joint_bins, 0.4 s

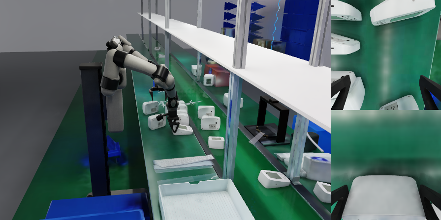R joints -75 10 -104 -83 -28 -11 -48, 360 38 30, 7 -1 -100, 0 100 -1, 90. L joints -79 87 -93 -127 14 23 -51, 287 241 172, 1 -20 -98, -100 -4 0, 90. Camera 73 -1745 820, 12 93 -34, 99 -13 0

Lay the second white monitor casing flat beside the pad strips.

128 129 129 131 127 124 129 254 128 128 128 128 128 128 128 255
